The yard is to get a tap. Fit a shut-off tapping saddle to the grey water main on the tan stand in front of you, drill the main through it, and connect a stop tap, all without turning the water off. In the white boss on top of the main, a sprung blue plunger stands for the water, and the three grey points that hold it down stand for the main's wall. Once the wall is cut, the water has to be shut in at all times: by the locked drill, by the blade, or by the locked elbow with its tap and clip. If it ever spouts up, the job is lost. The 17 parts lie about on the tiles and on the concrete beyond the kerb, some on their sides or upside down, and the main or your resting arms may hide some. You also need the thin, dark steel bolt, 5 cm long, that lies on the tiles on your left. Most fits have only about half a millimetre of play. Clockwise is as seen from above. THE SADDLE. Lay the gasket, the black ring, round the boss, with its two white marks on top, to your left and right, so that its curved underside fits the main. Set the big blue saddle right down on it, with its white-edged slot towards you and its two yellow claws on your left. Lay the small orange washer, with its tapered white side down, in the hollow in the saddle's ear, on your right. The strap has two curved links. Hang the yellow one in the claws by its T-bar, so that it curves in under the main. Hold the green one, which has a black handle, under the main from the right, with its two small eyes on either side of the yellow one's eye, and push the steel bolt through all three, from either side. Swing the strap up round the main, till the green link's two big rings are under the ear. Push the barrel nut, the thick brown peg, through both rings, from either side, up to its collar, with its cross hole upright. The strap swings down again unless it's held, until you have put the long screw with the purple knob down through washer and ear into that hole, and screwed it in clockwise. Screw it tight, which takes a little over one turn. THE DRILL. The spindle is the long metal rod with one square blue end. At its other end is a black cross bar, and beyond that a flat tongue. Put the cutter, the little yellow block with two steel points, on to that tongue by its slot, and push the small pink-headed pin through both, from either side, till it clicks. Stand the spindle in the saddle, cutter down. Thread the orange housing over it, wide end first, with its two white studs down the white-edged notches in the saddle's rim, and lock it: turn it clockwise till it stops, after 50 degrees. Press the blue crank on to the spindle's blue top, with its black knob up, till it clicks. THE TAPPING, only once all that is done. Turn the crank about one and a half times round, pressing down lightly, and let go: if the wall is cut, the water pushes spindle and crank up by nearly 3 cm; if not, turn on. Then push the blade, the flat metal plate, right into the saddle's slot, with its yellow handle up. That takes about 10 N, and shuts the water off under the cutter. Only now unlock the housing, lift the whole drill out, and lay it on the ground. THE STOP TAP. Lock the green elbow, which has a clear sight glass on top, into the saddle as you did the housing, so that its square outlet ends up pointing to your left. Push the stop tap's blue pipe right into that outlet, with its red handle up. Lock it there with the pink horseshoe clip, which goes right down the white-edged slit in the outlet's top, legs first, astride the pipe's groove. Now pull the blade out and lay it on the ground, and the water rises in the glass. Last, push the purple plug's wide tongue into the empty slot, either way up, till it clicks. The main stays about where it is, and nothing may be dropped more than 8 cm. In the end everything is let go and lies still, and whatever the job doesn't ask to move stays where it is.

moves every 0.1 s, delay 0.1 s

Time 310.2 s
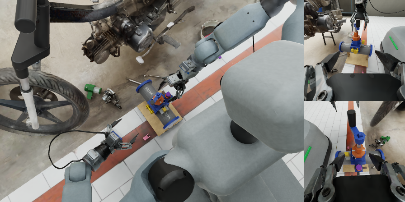C575 R511777330447574459441502580077e612660388 L476770296563535570575498434101e449678184

R498499504
R500500503
R500500502
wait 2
R495506499500500500492
R492512496500501500492
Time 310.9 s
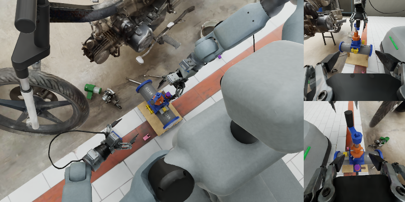C575 R510777331446573458441502580077e612661388 L476770296563535570575498434101e449678184

R491513494500501500494
R494510495
R495506498
R496505498
R496505498
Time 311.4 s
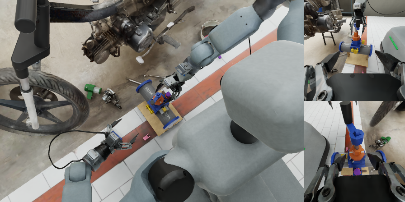C575 R507782329445573458441502581070e608665389 L476770296563535570575498434101e449678184

R496506498
R496505498
R496504498
R497503499500500500494
R498503499500500500494e501506499
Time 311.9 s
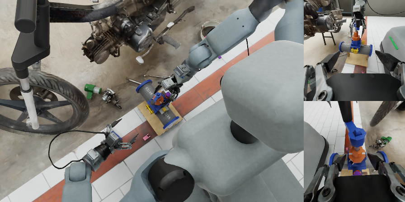C575 R505784327445573458441502581069e605667389 L476770296563535570575498434101e449678184

R498502500500501500460e502505499
R500501501500501500460
R500500502500500500460
R500500501500500500460
R500500501500500500460
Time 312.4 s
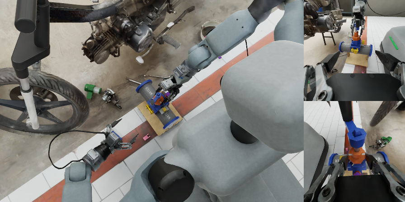C575 R505785327445572458441502581050e605668389 L476770296563535570575498434101e449678184

R500500501500500500460
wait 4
R500500500500492500490
R501500500500485500490
R501501501500482500490
R501501500500481500490
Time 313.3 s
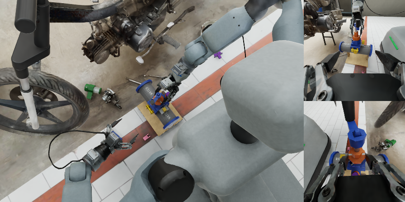C575 R505785327451572451430502572050e601667389 L476770296563535570575498434101e449678184

R501501500500481499490
R501501500500481499490e480503499
R501501501500481500490e481506498
R501500501499482500490
R501501500499482500490
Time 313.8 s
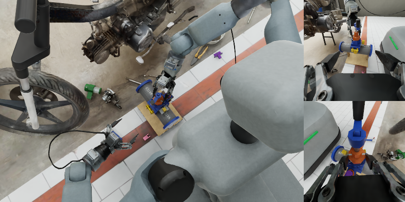C575 R505785326471572437410502544050e589666389 L476770296563535570575498434101e449678184

R501501500499481500490
R501501501500481499490
R501501501500481499490
R501499500500486500490e486510496
R501498501500492500490e496510498
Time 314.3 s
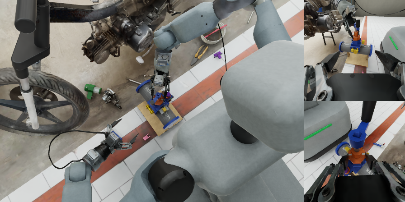C575 R506784326494571430401503512050e576668387 L476770296563535570575498434101e449678184

R501495500499497500490
R501494500
R501494500
R501493500
R501496500
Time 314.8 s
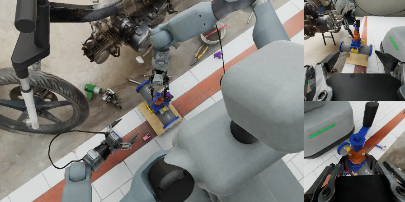C575 R506782326497571429400503507050e576669386 L476770296563535570575498434101e449678184

R501498500e504503501
Re504504501
hold
hold
hold
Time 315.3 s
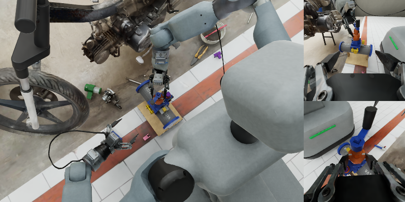C575 R506781326497571429400503507050e577669387 L476770296563535570575498434101e450679184

R501495499 L490510511495485498460
R500489500 L480520521489469497460
R500483500 L481523522487464496468
R499480499 L483520523487465496487e533517479
R498476498 L483519526488465496500e537528482
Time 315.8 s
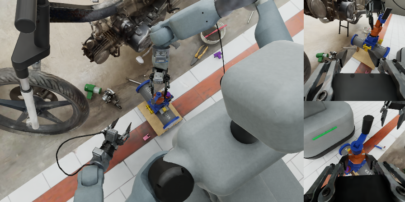C575 R506777327497571430400503507050e578667387 L466780304530546584595488473061e457681179

R498474498e511492503 L481517529489465496500
R501475495e515493503 L483517530489465495500
R504477492500501501490 L483517531489465495500
R517487493504500502490 L485516532489466495500
R527495496508499504490 L483516534489465495500
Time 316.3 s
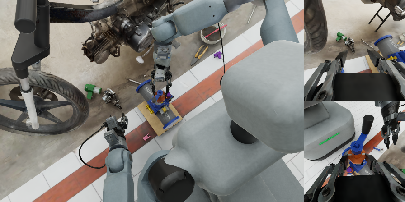C575 R508766326496572431400503508050e585661389 L453793314479567572589483542060e477705180

R532494505512496505490 L482516535490465494500e556584565
R530489513514494507490 L482518535490465494500
R532489524519492508490e544477498 L480519531490467494500
R539492529524490507490e547478495 L483520530490469494500e522541594
R539498528527485505490 L483518525490472494500e504525586
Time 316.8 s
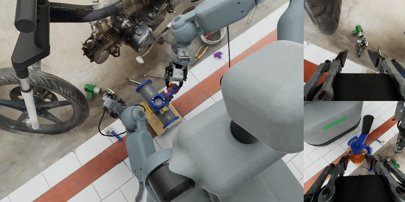C575 R524765337493589455400491498050e602650389 L443804327452582532544491589060e502740214

R538505527530481503490 L484517523491475495500
R535518524529478501490 L483516528495482498500
R532528520527475499490e483500502 L480517531499488501500e480500549
R525543512524472498490e465517506 L484514530504492502500e475497526
R520554505521471498490 L490510530508495502500
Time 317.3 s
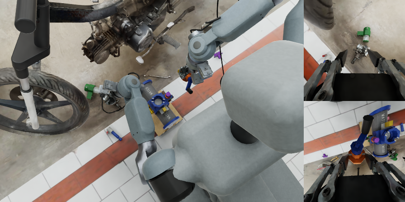C575 R539773354495600506410498457050e604644388 L435812341450586508510496599060e501746247

R514562496516473500490 L497508530512496501500
R510566492511474502490 L499507529513495501500e489498504
R505563490507478504490e469552497 L500505515507497500500e482497500
R503559490505483505490e483553496 L497501503
R500553488502486507490 L497499499
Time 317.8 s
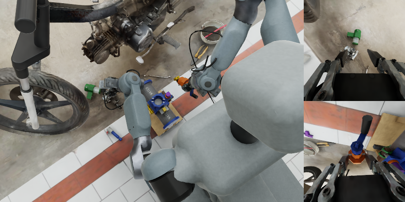C575 R540802354479594526438508422050e583663388 L434815353448583519503480598060e494745251

R498550486501487508490 Le483497497
R497548489501488508490e507547492 Le478496497
R496548488501488508490e516549490 L497498501
R500540494500493506490
R501531497500496503490
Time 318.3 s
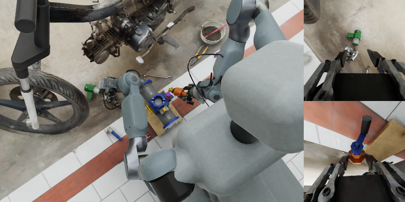C575 R537825348459589521457501410050e584685385 L433815353448583518503480598060e488744250

R502522503 Le485496498
R501517502e517516496 Le482495498
R502511506e523511498 L497499500
R505507510
R503504511
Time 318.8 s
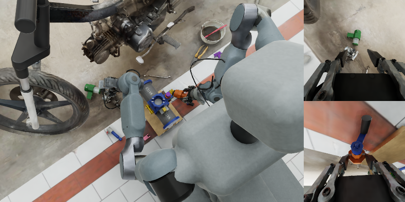C575 R538834349457588520459501409050e590694382 L433815353447583518503480598060e484743249

R504503511500500501490 Le490497499
R505503512501500502490e519502500 Le488496499
R506503513502500503490e522504499 L498499499
R506504511501500503490
R505503509501500503490
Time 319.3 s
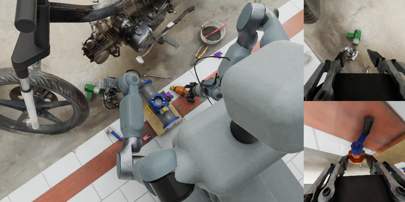C575 R541836355454586522459501409050e597694382 L433815353447583518503480598060e481742249

R505503510502500503490
R506503508502500503490e521506496 Le491497500
R504503505e519505497 Le491497500
R503502502 L498498501
R498500499 L500499502
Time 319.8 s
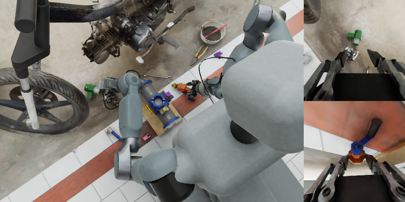C575 R543837359450583524459502409050e604696381 L433816352447583518503481598060e479741249

hold
hold
hold
R500501501501500504490
R501503503502500507490
R505504503502500505490
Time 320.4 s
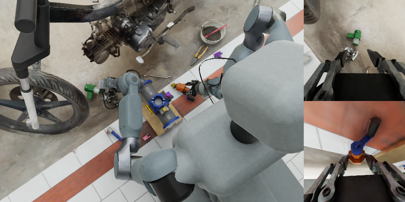C575 R542837359447581525459501409050e605697381 L433815353447583518503480598060e479741249

R505505503503500505490e524513490
R503505503504500507490e530517486
R506505504502502504527
R503502502500501501527
R499500501500500500523
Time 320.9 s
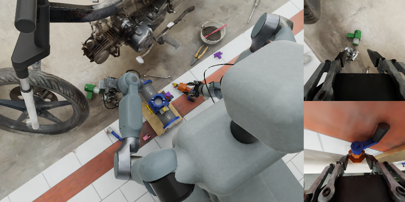C575 R544838360440575528459501409060e613703377 L433815353447583518503480598060e479741249

R500500501500500500507
hold
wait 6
R506489498 L489507507499503498500
R511477495 L477514514499506496500
R508463491500491500484e533470506 L466516514498506496500
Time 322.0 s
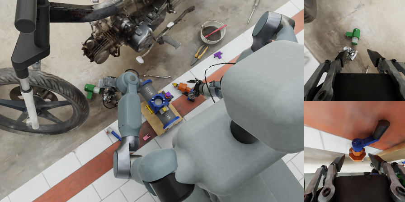C575 R545835361439574528459501409075e616699378 L432818356451585520507480598060e478741251

R501454488500482500484e538458507 L464518512497506497500
R494443494501474501489 L470521510496506497500
R488436493501467501500 L474525507495507497500
R490432496503464500500 L479528503495507497500
R490431496504463499500 L484529500494507497500
